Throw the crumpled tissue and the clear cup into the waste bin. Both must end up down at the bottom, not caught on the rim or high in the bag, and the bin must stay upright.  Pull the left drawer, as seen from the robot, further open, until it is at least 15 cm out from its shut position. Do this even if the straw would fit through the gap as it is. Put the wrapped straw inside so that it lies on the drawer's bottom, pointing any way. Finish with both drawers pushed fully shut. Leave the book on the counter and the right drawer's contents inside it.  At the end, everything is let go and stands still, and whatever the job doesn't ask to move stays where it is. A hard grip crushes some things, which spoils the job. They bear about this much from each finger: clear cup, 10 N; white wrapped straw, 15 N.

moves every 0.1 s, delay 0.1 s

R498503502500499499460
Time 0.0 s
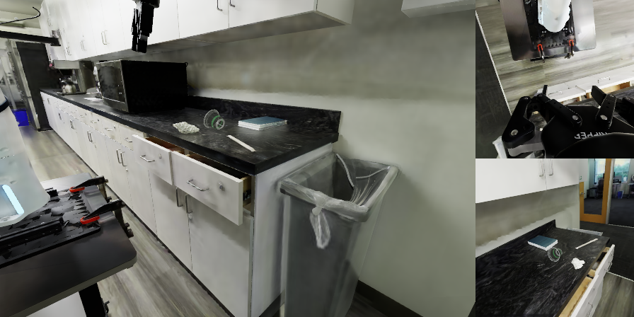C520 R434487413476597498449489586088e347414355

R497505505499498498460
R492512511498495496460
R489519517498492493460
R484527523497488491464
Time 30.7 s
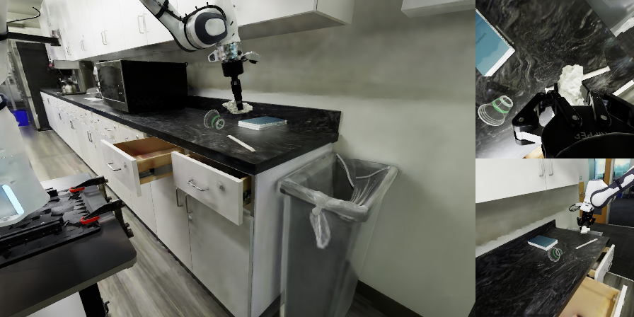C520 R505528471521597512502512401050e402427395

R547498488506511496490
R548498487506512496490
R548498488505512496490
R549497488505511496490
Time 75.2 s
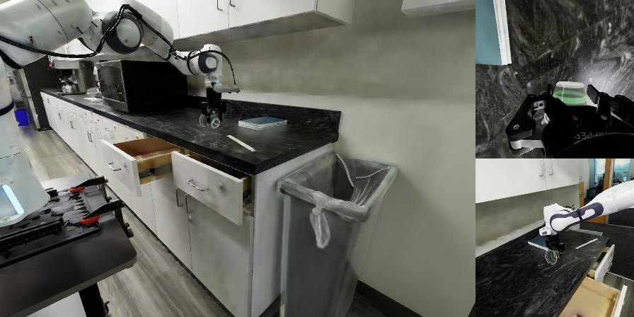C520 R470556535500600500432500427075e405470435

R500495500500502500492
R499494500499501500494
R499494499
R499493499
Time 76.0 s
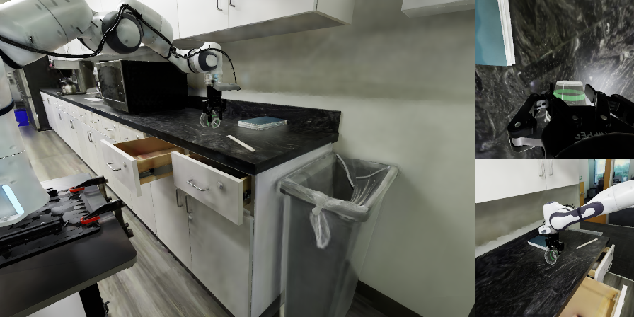C520 R471553535501600500431501428068e405470435

R497490497
R497492497
R497494497
R496495496
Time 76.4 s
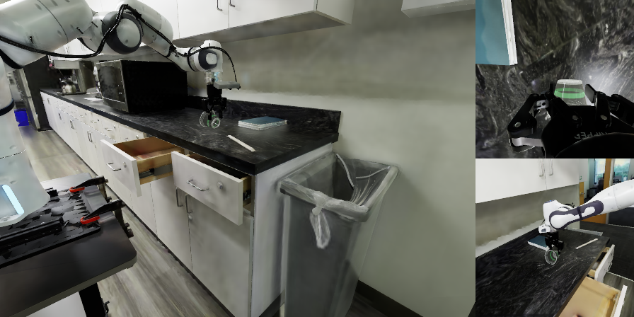C520 R471551535501600501431501428068e405470435

R496496496
R496497496
R496497496
R497496497
R498496498
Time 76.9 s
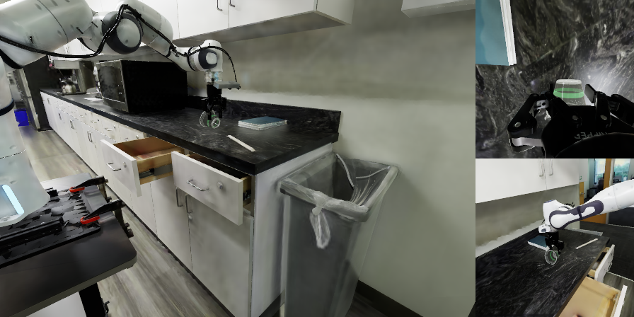C520 R471551535500600500431500428068e405470435

R499497498
R500498498
R500499498
hold
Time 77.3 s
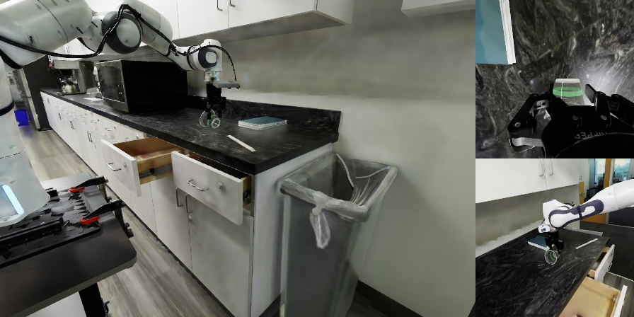C520 R470551535500600499431500428068e405470435

hold
hold
hold
hold
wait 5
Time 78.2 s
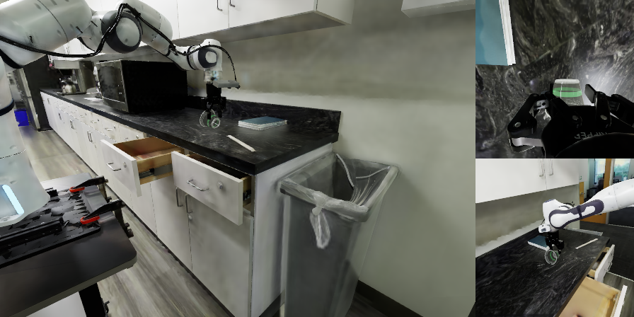C520 R470551534500600499431499428068e405470435

hold
hold
hold
hold
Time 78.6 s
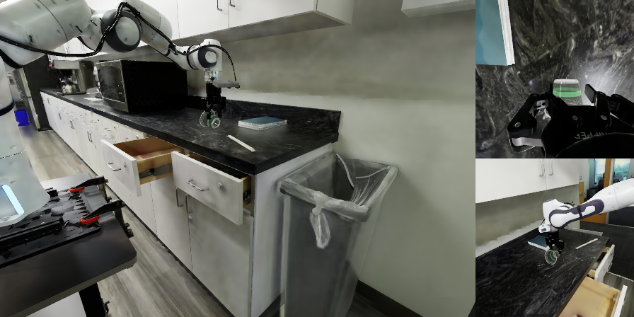C520 R470550534500600499431499428068e405469435

R499498504501501500505
R498495506501501500505
R496492509502501500500
R494489511502502500500
R496491509
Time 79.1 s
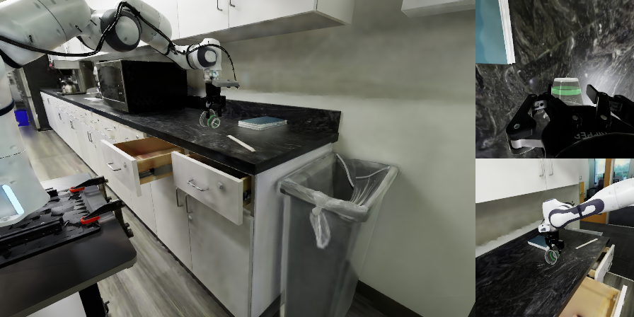C520 R469549535500600499430500429073e405469435

R497494507
R499497505
R501499503
R501500503
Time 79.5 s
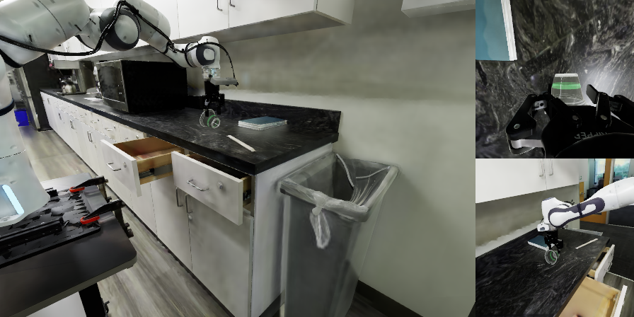C520 R468548536501600500429500429073e404468435

R501500503
R501500503
R501500503
R501501503
R500502503
R500504503
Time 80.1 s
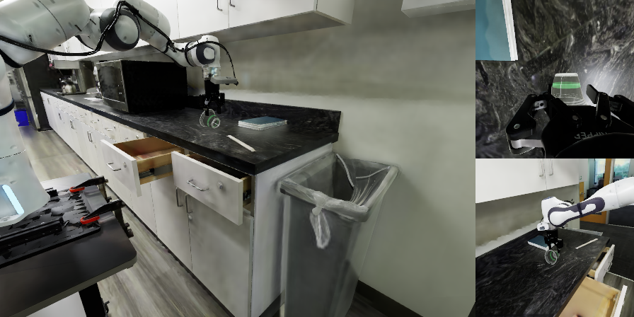C520 R468547536501600500429500429073e404468435

R500504502
R500502501
hold
hold
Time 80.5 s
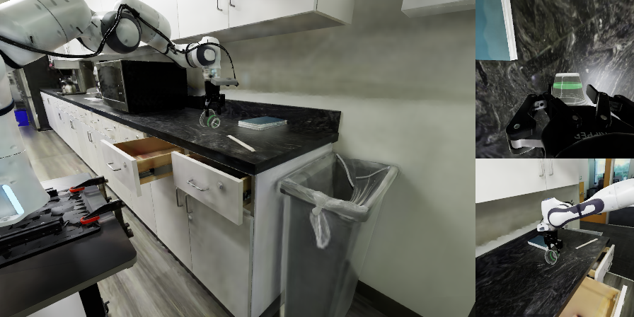C520 R468548537500600500429500430073e404470435

hold
hold
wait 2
R498501499499499501500
R496502498
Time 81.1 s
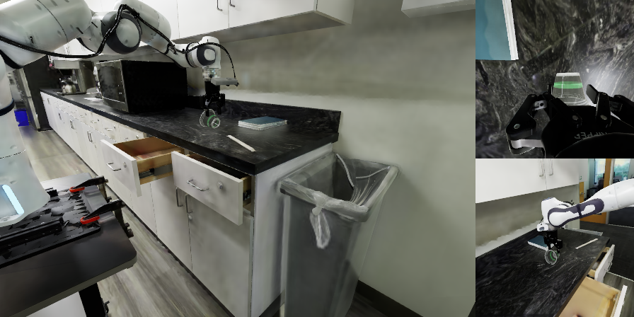C520 R468548537500600500429500430073e404470435

R496503500
R495505501500498501500
R495507501
R496508502
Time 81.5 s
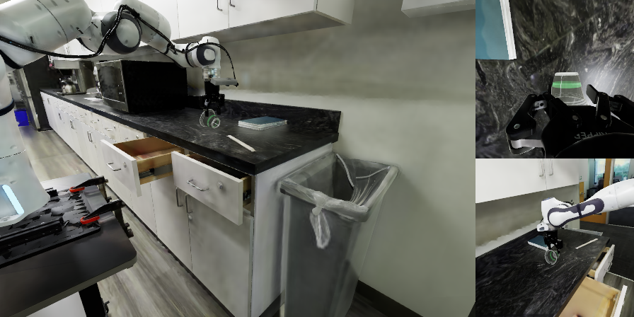C520 R467548537499600500429499429073e404470435

R496509502
R497509502
R497508503
R497508504
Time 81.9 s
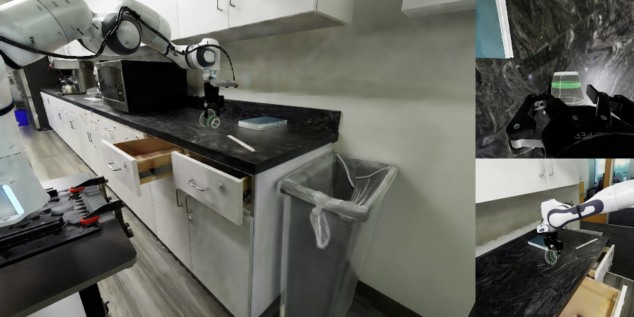C520 R467550537499600499429498429073e404471436

R497508504
R498508505
R498508506
R498508506
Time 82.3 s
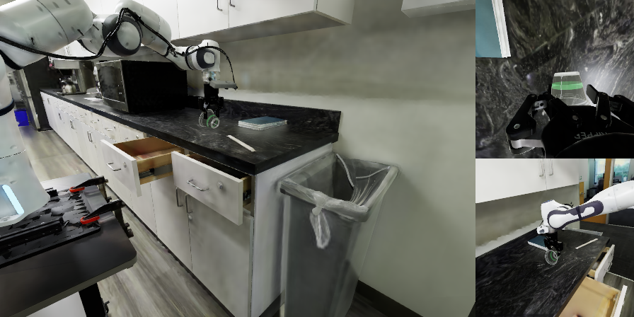C520 R466551537498600499429498429073e404471436

R498508507
R497510508
R497511508
R497513509
R497513509
R497514509
R497514508
R497513508
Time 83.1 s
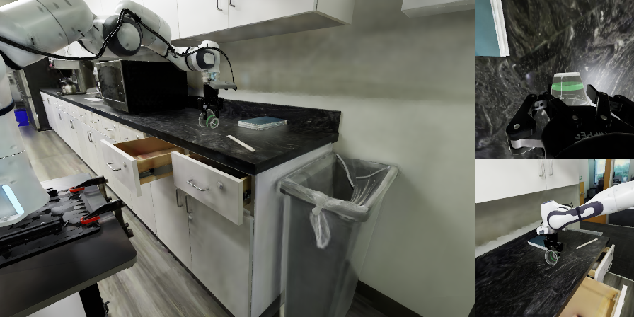C520 R465552537498600499430498429073e404472436

R497513508
R497513508
R497513508
R498513507
R498512506
R498512506
R498512506
R498512506
R498508505
R499505505
R499498504
R499491504
R499488503
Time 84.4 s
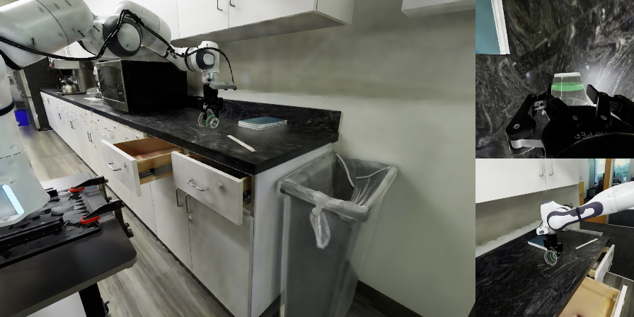C520 R465552538498600499430498429073e404472436

R500486502
R500487501
R500490499
R500491498
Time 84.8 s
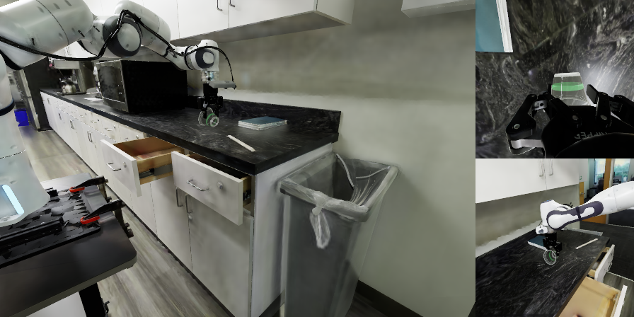C520 R465550539499600500430499429073e404472436

R499493497
R499493497
R499493497
R499493497
R499494498
R499495498
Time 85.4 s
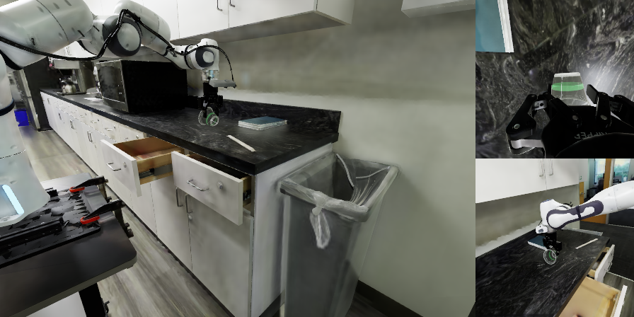C520 R465549539499600500430499429073e404472436

R500498498
hold
R500502498
R500502498
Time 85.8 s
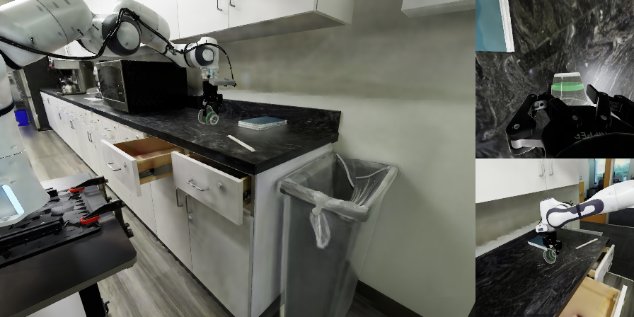C520 R465548539499600500430499428073e404471436

R500502498
R500502498
R501501499
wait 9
R503498498
R505495497500500499500
R511487492501500497500
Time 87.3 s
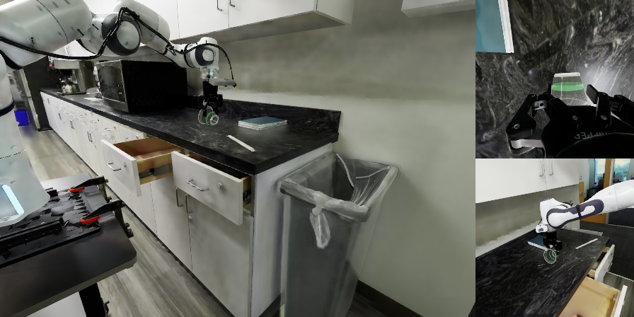C520 R465548538499600500430499429073e403470436

R515480488501500497500
R521473483502501496500
R525469479502501496500
R531474473503501495500
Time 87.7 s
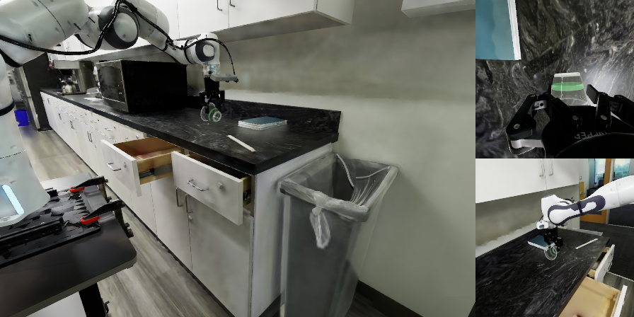C520 R471541535503600501429503430073e404465433

R534480470503501495500
R532488470503500495500
R532495469502500495500
R532500469502500495500
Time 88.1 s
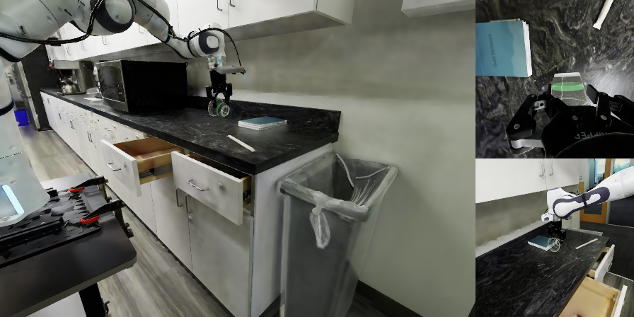C520 R482535527509600503428509431073e405457428

R533502470503500495500
R534503470503500494500
R535502469503500494500
R534502470503501494500
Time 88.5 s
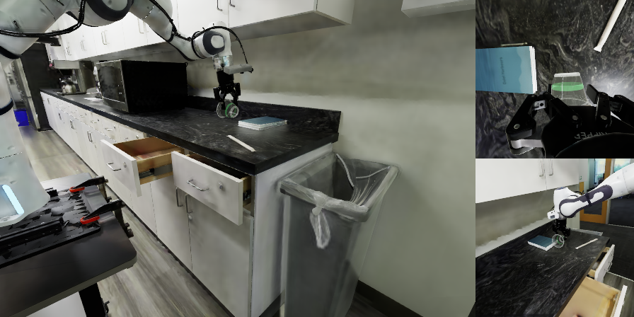C520 R492536519515599505428514432073e407452424

R534501471504501494500
R535501472504500494500
R534501472504500494500
R535500472503500495500
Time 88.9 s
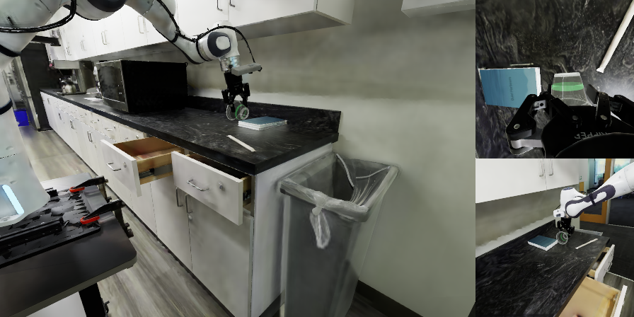C520 R505537508522597508428521434073e409449419

R535500473503500494500
R535500475503500494500
R536501475504500494500
R536501475504500494500
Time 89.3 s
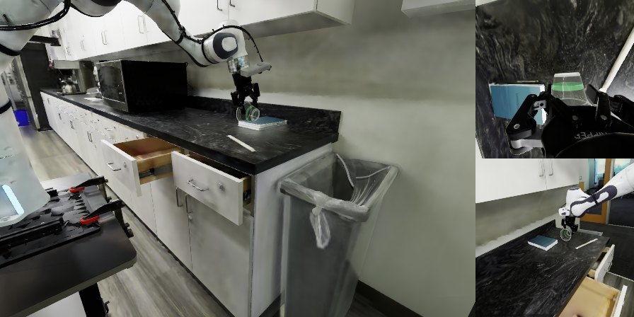C520 R516537499527596509428527436073e411447415

R536501475504500494500
R537500475503500494500
R537500475503500494500
R537501477503500494500
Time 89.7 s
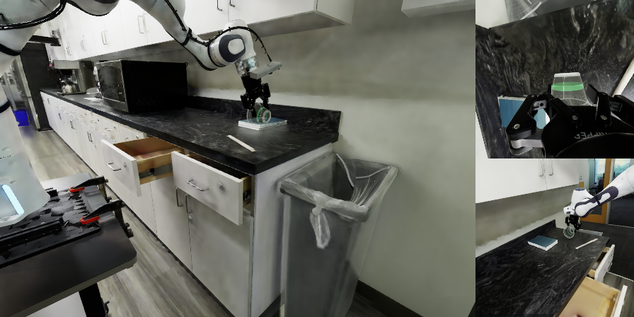C520 R528537490533594511429533438073e414447412

R538502477504500493500
R540503478504500493500
R540505478504500493500
R542506479504500493500
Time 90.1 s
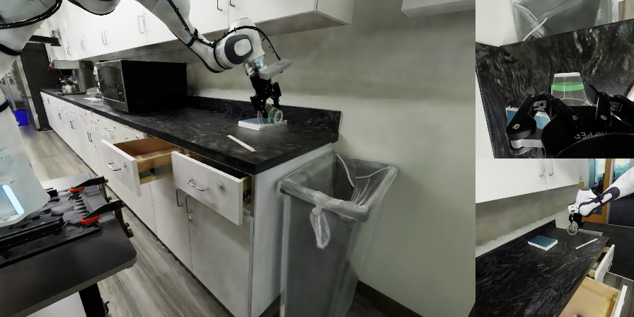C520 R538536480539591513430539440073e417448408

R543508479504500493500
R543509480504500494500
R544511481504500494500
R546512483504500493500
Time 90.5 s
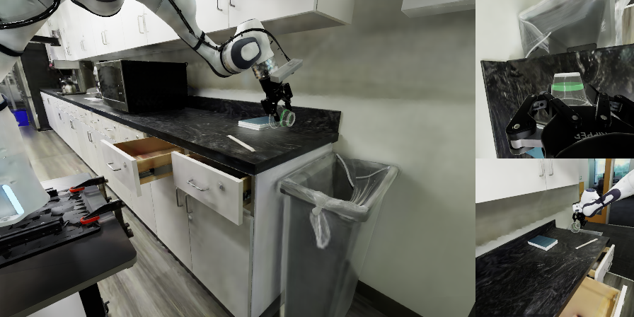C520 R547537471544589514432543441073e420449405

R547513485505500493500
R548516486505500493500
R549518486505501493500
R549518486506501493500
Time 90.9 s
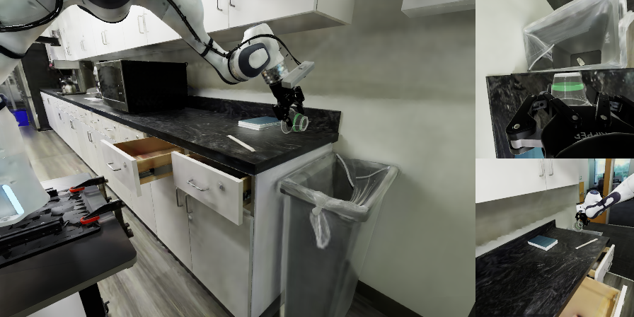C520 R559540461550585515434548443073e426455402

R550518486506500493500
R550518485507500493500
R550517485507500493500
R548517486507501493500
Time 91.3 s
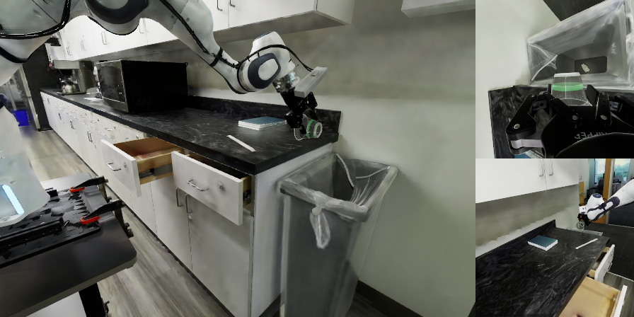C520 R570545453555582516436553444073e431463399

R544515489507501494500
R539513493507501494500
R534511496506500495500
R530509498506500495500
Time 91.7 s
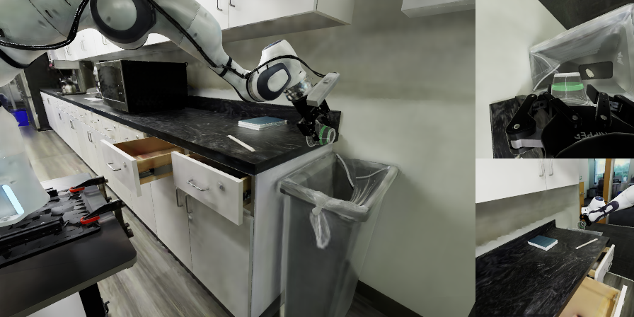C520 R579548447559579517438557446073e435471397

R525507500506500496500
R522506501506500497500
R520505500505500497500
R519505500505500497500
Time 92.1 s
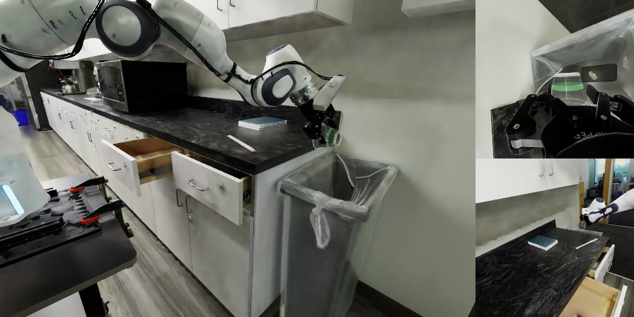C520 R583549446561577518440559446073e437477396

R517506499505500498500
R516506498505501498500
R515506498505501499500
R513506499505501499500
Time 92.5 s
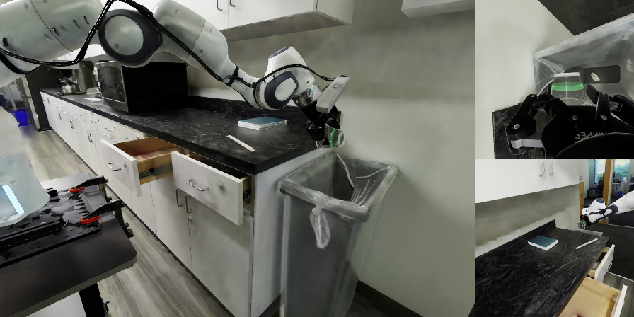C520 R586550445562576518441561447073e438481395

R511505500504500499515
R508505501504500500515
R507505501504500500513
R506504501504500500500
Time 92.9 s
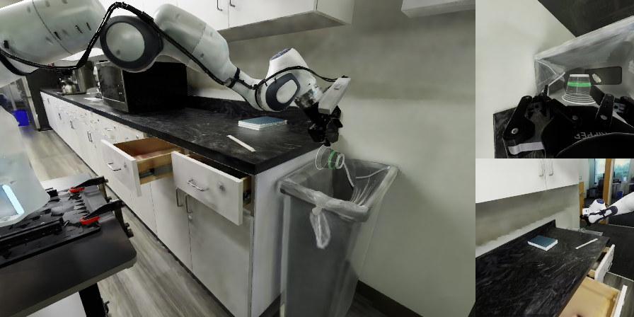C520 R587550444563575518442562447088e438484395

R506504501504500501500
R506502500503500500500
R507496501
R507490502
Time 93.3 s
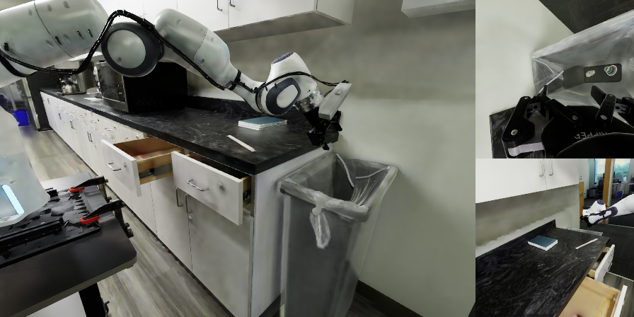C520 R587554444562576520440562449088e439486394

R506488503
R503490503
R501494502
hold
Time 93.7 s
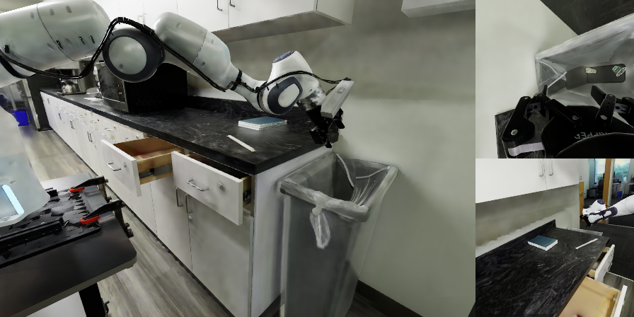C520 R589551445563575521442563449088e439488394

R498502500
R498503500
R498502500
R498501500
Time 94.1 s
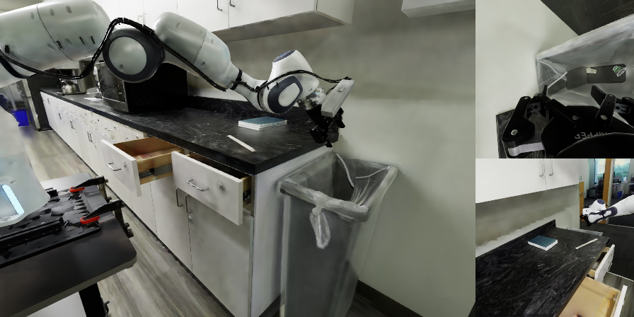C520 R589551445563575521441563449088e439488394

hold
hold
R495500501500501501460
R491499502500501502460
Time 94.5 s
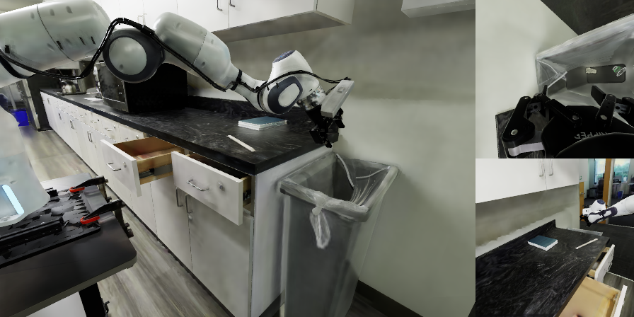C520 R589551445563575521441563449086e439488394

R481497503499502504460
R472494504499502506460
R461490505498504509471
R452487505497505511481
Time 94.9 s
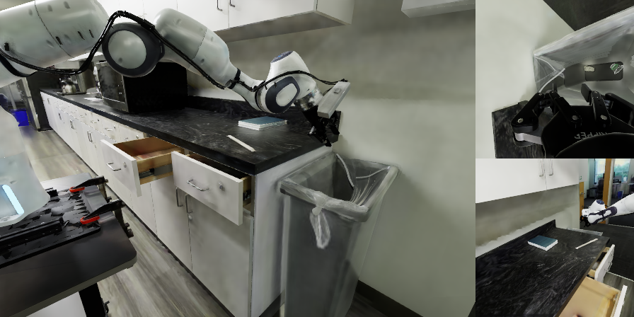C520 R584552448560577521439561448044e438482396

R446486503497505512491
R440487501496506514500
R438489498496506514500
R438489497495506514500
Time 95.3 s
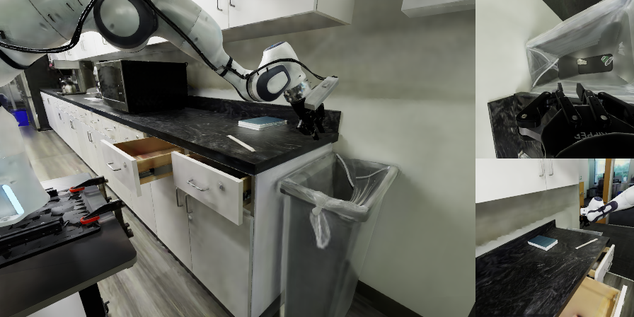C520 R572549453552584518432553449035e434468398

R437490497495506514500
R437490497495506513500
R439489498496506513500
R440489498496506512500
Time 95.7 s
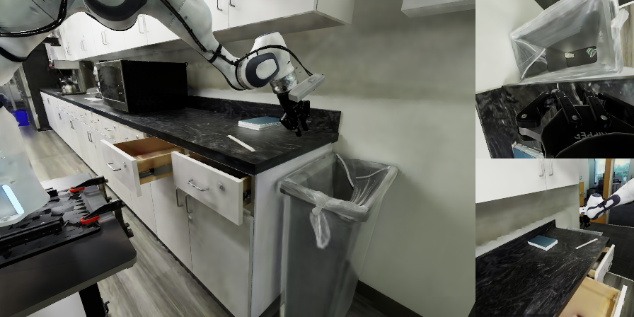C520 R557548456541590514425542449035e428456399

R440488498495506512500
R442488499496506512500
R442488500496506512500
R443488501496506511500
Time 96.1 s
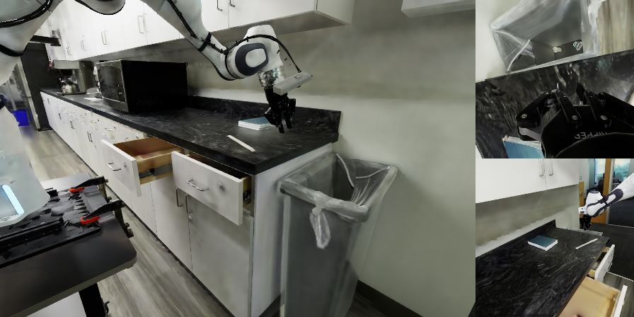C520 R542546458530595509419530451035e422448400

R443488501496506511500
R443488503496506511500
R443488504497506512500
R444487504497505511500
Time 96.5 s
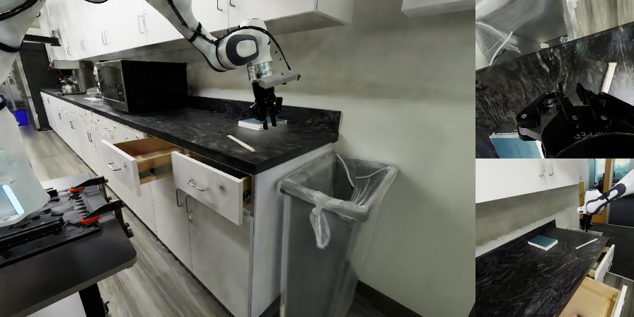C520 R529544461520598505415520452035e417442401

R447488504497505511500
R452488502497505509500
R459489501498505508500
R466491500498505506500
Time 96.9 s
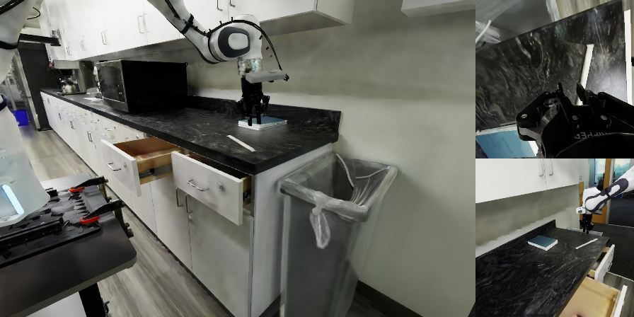C520 R513542464508600502412508454035e413438401

R472492499498505505500
R480493497499504503500
R483493498499504503500
R485493497499504502500
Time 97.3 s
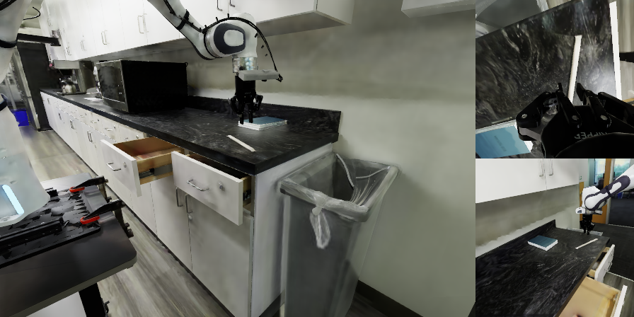C520 R507541465503600501411504455035e411436401

R485493498499504502500
R485493499499503502500
R484493499499503502500
R487493498499503501500
